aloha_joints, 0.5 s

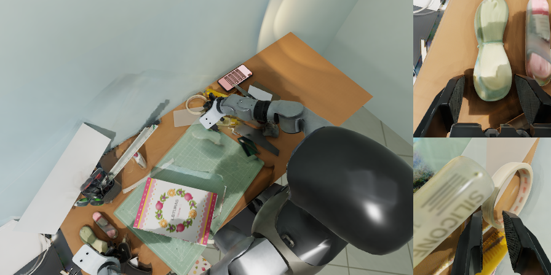R joints -68 -26 75 52 -5 10 22, 432 -104 26, 62 15 -77, 75 18 64, 19. L joints -16 65 -13 52 -57 23 -25, 250 448 11, 60 17 -78, 27 -96 1, 54. Camera 91 166 770, 31 -24 -92, -62 -78 0
[-0.273, 1.130, -0.220, 0.900, -1.002, 0.393, -0.428, 0.65, -1.189, -0.451, 1.304, 0.912, -0.084, 0.174, 0.380, 0.24]

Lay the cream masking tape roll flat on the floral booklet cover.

[-0.264, 1.131, -0.210, 0.890, -1.006, 0.387, -0.427, 0.66, -1.228, -0.296, 1.306, 1.303, -0.089, -0.047, 0.364, 0.00]
